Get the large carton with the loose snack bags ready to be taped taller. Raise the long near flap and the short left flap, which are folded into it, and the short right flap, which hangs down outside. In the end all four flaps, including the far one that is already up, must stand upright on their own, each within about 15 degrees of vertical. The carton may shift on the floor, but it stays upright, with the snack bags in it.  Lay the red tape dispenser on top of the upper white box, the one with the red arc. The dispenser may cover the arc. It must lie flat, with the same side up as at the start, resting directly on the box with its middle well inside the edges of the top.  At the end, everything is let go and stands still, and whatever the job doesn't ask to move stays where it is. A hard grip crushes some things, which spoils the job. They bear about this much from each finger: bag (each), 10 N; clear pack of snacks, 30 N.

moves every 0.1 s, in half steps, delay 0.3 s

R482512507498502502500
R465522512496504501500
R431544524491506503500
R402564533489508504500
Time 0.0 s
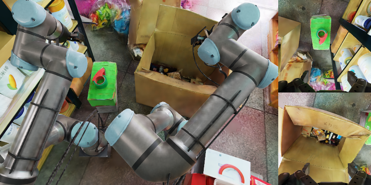C562 R580650390500588547400499502087 L424646391499586551400499500088

R370586541485512505500
R347602549482514507500
R330612552482516507494
R319620554482516507494
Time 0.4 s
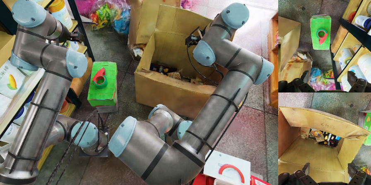C562 R571655393500590543400498504087 L424646391499586551400499500088

R313624553482516507492
R310626551482518507490
R308626550482518507494
R306628548483518505500
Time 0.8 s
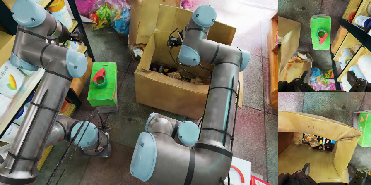C562 R551668400499593537401495511084 L424646391499586551400499500088

R306628548483518505500
R306626548483518505500
R306624548483518503500
R304622548483518503500
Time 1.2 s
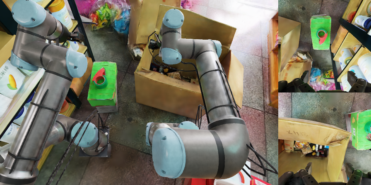C562 R525685407499596529402493520077 L424646391499586551400499500088

R304622548483518503500
R302620547483518503500
R302620547481520503500
R302620547481520503500
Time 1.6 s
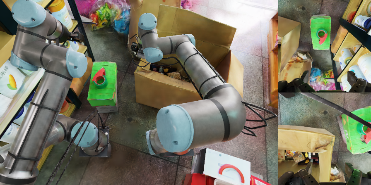C562 R505698412499597523404493527077 L424646391499586551400499500088

R302622547481520503495
R304622548484520501495
R305624546484518501494
R307626546484518501490
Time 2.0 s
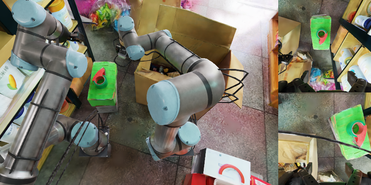C562 R482712418500599515406494535077 L424646391499586551400499500088

R309632544484518501500
R311636545484518501500
R326642541484516501500
R339644538486516499500
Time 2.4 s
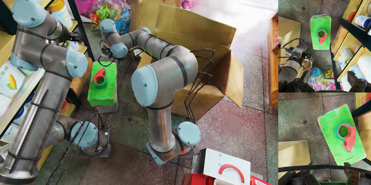C562 R458726424500600508409496542072 L424646391499586551400499500088

R373636530488512500500
R400626523492508499500
R436592515494506499500
R462562507
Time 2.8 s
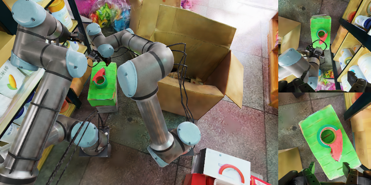C562 R436745430500600502413499549067 L424646391499586551400499500088

R479536504
R489518502
R494510501
R496506501
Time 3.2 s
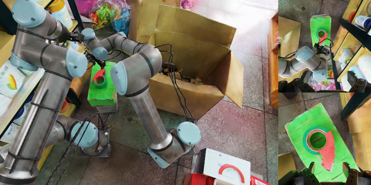C562 R430753431500600500414500551067 L424646391499586551400499500088

hold
hold
hold
hold
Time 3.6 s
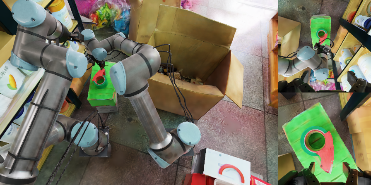C562 R430754432500600500414501551067 L424646391499586551400499500088

hold
R491510484
R481522468500502500500
R467540445
R458558429500506500500
R461574434
R467588445
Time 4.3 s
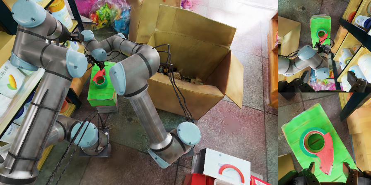C562 R428757428500600500414500551067 L424646391499586551400499500088

R478596463
R488602477
R494594489
R499588494
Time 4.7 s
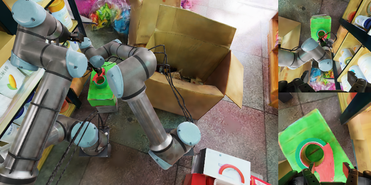C562 R423766422500600500415500553067 L424646391499586551400499500088

R501562496500500500460
R500542498500500500460
R500524498500500500460
R500512498
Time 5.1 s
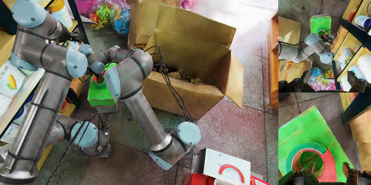C562 R423776421500600500415500553067 L424646391499586551400499500088

R500506498500500500460
R500504498500500500460
R502502498500500500468
R502502498500500500468
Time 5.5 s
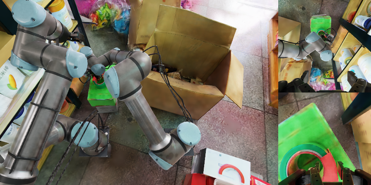C562 R423778421500600500415500553032 L424646391499586551400499500088

R502502498500500500468
hold
hold
hold
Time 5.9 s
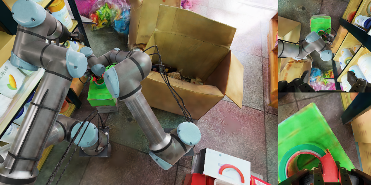C562 R423779421500600500415500553032 L424646391499586551400499500088

hold
R502474498
R502450498
R512406502
R519364508
R532350514
R544350516
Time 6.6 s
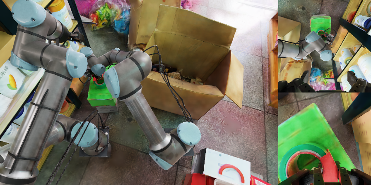C562 R423776420500600500415500553032 L424646391499586551400499500088

R536386515
R526420511
R517452507
R509472504
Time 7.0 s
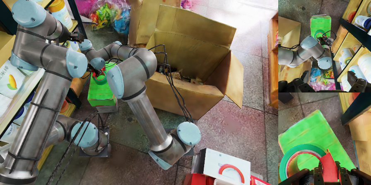C562 R427760422500600500415500553032 L424646391499586551400499500088

R506484503
R504488503
R502492502
R500494502
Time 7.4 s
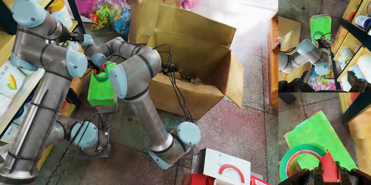C562 R429755422500600500415500553032 L424646391499586551400499500088

hold
hold
hold
hold
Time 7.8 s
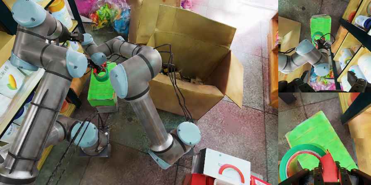C562 R429754422500600500415500553032 L424646391499586551400499500088

R517478505500504500490
R535454510500506500490
R566418506500516500490
R594390499500522500490
R619372481500532500490
R636362466500538500490
R650364448500544500490
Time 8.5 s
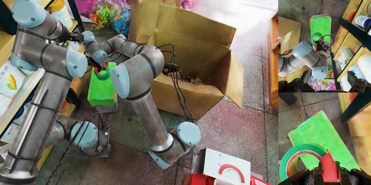C562 R434747423500600500417500556032 L424646391499586551400499500088

R656368435500548500490
R664380424500550500490
R668388417498552500490
R673400412498552500490
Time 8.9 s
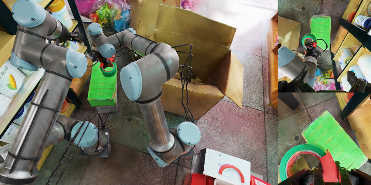C562 R450730420500600500427500569032 L424646391499586551400499500088

R677410408498552500490
R684422407500552500490
R688430406500552500490
R693442409500550500490
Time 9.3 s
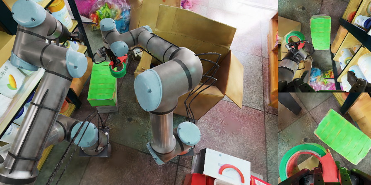C562 R470716410500600500444500583032 L424646391499586551400499500088

R697452412500548500490
R703462415500546500490
R706472418500546500490
R710480420498544500490
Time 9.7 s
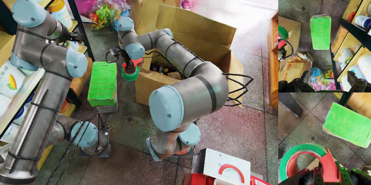C562 R493707400500600500462500593031 L424646391499586551400499500088

R713488425498544500490
R715496425498542500490
R715502427500540500490
R715508427500540500490
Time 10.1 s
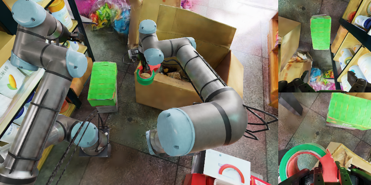C562 R522703389500600500483500599031 L424646391499586551400499500088

R715514427500538500490
R715520427500538500490
R715524425498538500490
R713528423498538500490
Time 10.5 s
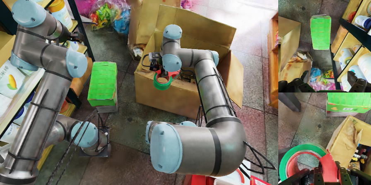C562 R545703382500600501498499600031 L424646391499586551400499500088

R712532419498538500490
R707536412500538500490
R704538407500538500490
R698542398500540502490
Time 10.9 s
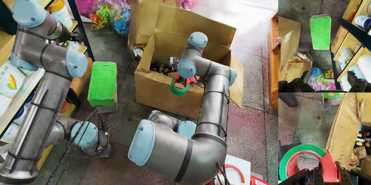C562 R571706374500600500513500599031 L424646391499586551400499500088

R695544391500540500490
R685548379500542502490 L518510503496500499460
R678550370500544500490 L533520506494502501460
R664554357500544500490 L567538512486502499460
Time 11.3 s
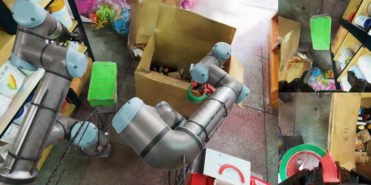C562 R599711361500600500531500595031 L424646391499586551400499500088

R656556347500546500490 L592554517482504501490
R642558337500546500490 L624574521473506501460
R629560326500546502490 L646588525469506501460
R617560318500546502490 L664598526465506502460
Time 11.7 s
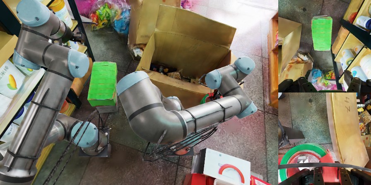C562 R620717345501600500548500588031 L431650392500588547400499501055

R605562312500546502490 L674602528463508501460
R594562306500546500490 L680604527464508499462
R585564302500546500490 L682604527464508499475
R575570298500546500490 L684604527464508499489
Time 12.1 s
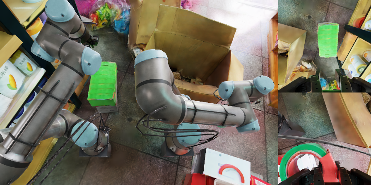C562 R633723327500600500562500578031 L447659395501593537400499504026

R568576297500544500490 L684604527464508499493
R556594303500542502490 L684604529464508499500
R549610310500540502490 L684604529462508497500
R535640328500534502490 L684604529462508497500
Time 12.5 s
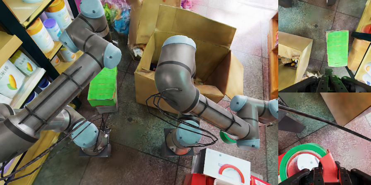C562 R645731300501600500578500563031 L471673399502598520400500508000

R524662346500530500490 L684606529462508497500
R512674378500522500490 L686606530462508497500
R503678405500516500490 L686606530464508497500
R497656436502510500490 L686606530464508497500
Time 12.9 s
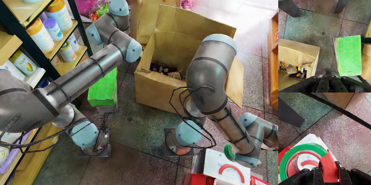C562 R651744281500600500585500552031 L490684402503600506401502511000

R493634458 L684606529464508496500
R494592477 L684606529462508495500
R494560489 L684606529462508495500
R495534495 L684606529462508495500
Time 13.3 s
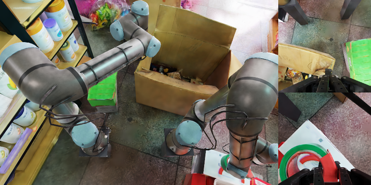C562 R652764269500600500589500546031 L512697406504599491401505513000

R496518499 L684606529462508495500
R496510501 L684606529462508495500
R498506502 L684606529462508495500
R498502502 L684604529463508493500
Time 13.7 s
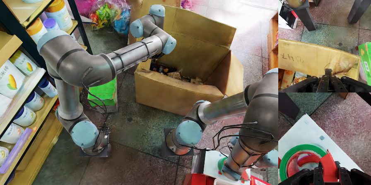C562 R651771268500600500589500546031 L534709410506597475402510515000

L682604527463508493500
L672598525465508494500
L660594523469506494500
L635580520472506495500
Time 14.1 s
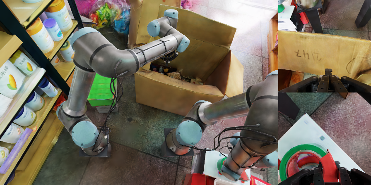C562 R651771268500600500589500546031 L559723414507591458403515517000

L611566516478504496500
L575546510484504497500
L548530505490502498500
L526516503
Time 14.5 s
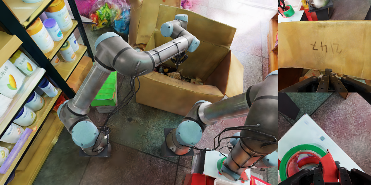C562 R651771268500600501589500546031 L576733417508585448403519517000

L514508501
L508504499
L504502499
hold
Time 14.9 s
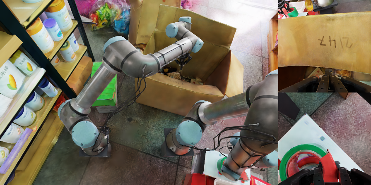C562 R651771268500600500589500546031 L580735417508583445404520517000

hold
hold
hold
hold
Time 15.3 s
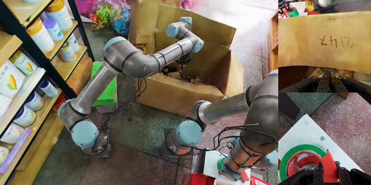C562 R651771268500600500589500546031 L581736417508583445404520517000

R493514507500502500490 L500522500496500501500
R485528514500506500490 L500546500489500504500
R485538514500506500490 L502574500483500505500
R485544514 L502594500479500506500
R490536508500504500538 L502606502476500508500
R495524505500502500538 L502612500474500508500
R495514503500502500538 L497608491474500509500
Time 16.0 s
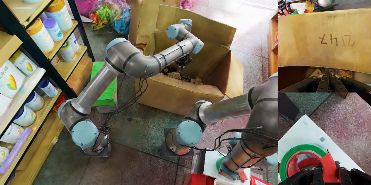C562 R650774269500600500590500544031 L581742417506580441403520516000

R497508504500500500538 L493600482472500509500
R497482504500500502536 L489586470474500509500
R497460504500500502521 L485572461474500508500
R501420508502500502460 L484562454476500508500
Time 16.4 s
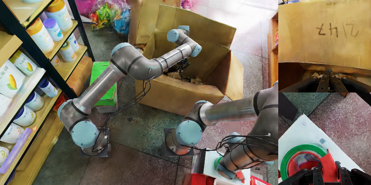C562 R649777269501600500590499543048 L581755416503574433403518515000

R504388511502498502460 L483556450476500508500
R515376529505496507460 L484536454480500507500
R522374547508492510460 L486518457483500505500
R538392580515486517460 L491492474491500503500
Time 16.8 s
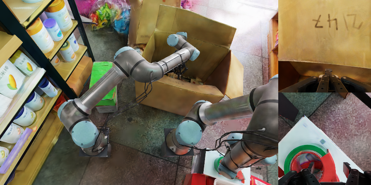C562 R649769270500600500590500543065 L579764411501566424402516513000

R552408607520482522460 L496472491498500502500
R565432634528476527468 L502450513504500499500
R574450652531474532470 L509434530511500498500
R578466663533472532475 L512418545515500497500
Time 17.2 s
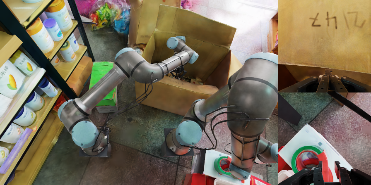C562 R653757276495600504588503547029 L578765407500562421402515512000

R581478671534470535486 L515404553517500495500
R580486673537470533500 L516384558521500494500
R582492676539472533500 L514370557523500494500
R582496676541472532500 L511352549528500493500
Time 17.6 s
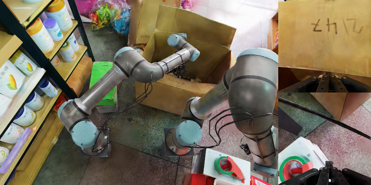C562 R662752294481597516582507557000 L579758410500565424402515513000

R582498676541472532500 L509336542530500493500
R582498676543474530500 L504322523530502493500
R582498674543474530500 L499312508527502495500
R584498674546476529500 L493308484525502494500
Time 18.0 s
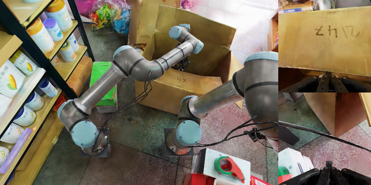C562 R674751318464589529572507569000 L581740417502573432403517515000

R584498674546476527500 L484310463525502496500
R584498674548476527500 L475318438523502498500
R582498674548478525500 L470326419523504498500
R578498665546480525500 L464342398523504498500
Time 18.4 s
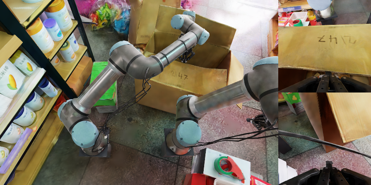C562 R683751336452579539565502576000 L581721417503579439403517517000

R572496653543482522500 L458356383523504498500
R560496629537486519500 L456378376523502498500
R550496607530488516500 L454398376521502498500
R533498573521492510500 L455420380520502500500
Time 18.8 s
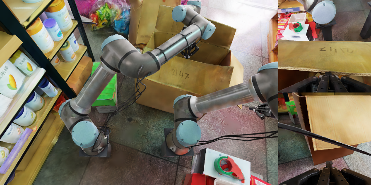C562 R693751356441564548558493581000 L578700407503585447403516520000

R520498546513496506500 L458436385518502499500
R511498526508498503500 L462454397516502499500
R506498513 L468466409514500499500
R501498506 L475478435510500500500
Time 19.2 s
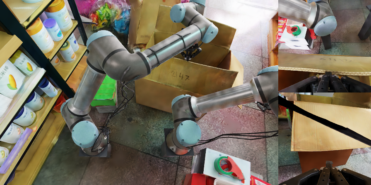C562 R698751368435555552555486583000 L572688391503589455404514523000

L483486458506500499500
L490492478
L494496489
L497498495
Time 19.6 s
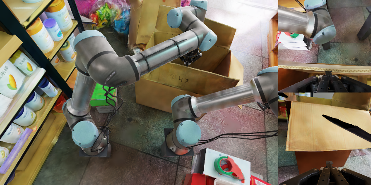C562 R699751369434554553555486582000 L569685382503591459404514524000

hold
hold
hold
hold
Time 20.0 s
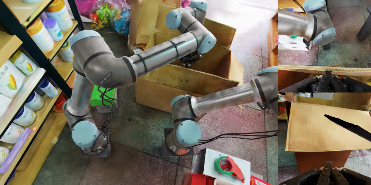C562 R699750369434553553555485582000 L569684381503592460404514524000

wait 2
R481514503502500502500 L502480513
R462526505501500506500 L504460523
R443538512503500509500 L490434531504498501500
R430546518504498509500 L475416536506498501500
R422548524504498509500 L433406533514496503540
R420548528504500509500 L398402526520494504540
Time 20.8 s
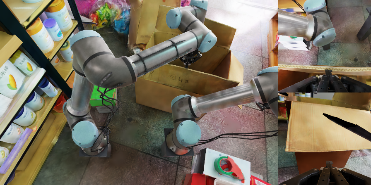C562 R695753370433552553555486582000 L569680383503592460404514524000

R428538528504500509500 L356406521528492503540
R436528525503500507500 L326416515532490504540
R454502518 L305432511536490504540
R472480511 L293444509538490505540
